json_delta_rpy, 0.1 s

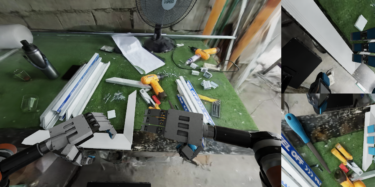R 416 -307 82, 16 -20 -97, -75 -66 1, 133, tips -101 -37 149, -158 -193 132, -128 -210 130, -101 -231 127. L 370 3 78, -22 -6 -97, 93 -30 -20, 85, tips -102 52 142, -124 154 144, -97 172 143, -63 178 139. Camera 290 -193 582, 59 3 -81, 2 -100 -2

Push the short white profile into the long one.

{"right": {"position": {"x": 0.5, "y": -0.9, "z": 0.4}, "grip": 0.95}, "left": {"position": {"x": -0.6, "y": -0.4, "z": 0.5}, "grip": 0.61}}
